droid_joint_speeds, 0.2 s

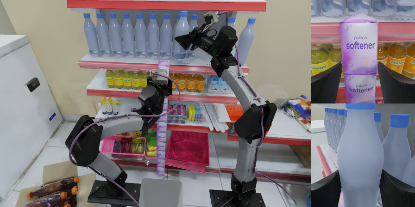R joints 22 106 125 6 -33 15, 434 13 992, 50 79 36, 85 -53 -1, 53. L joints -42 70 49 46 -35 14, 355 90 809, 94 -7 33, -8 -100 1, 57. Camera -376 61 1228, 79 7 -61, 8 -100 0

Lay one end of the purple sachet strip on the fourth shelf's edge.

[0.00, 0.00, 0.00, 0.00, 0.00, 0.00, 0.85, -0.01, 0.02, 0.00, 0.02, -0.01, 0.02, 0.46]
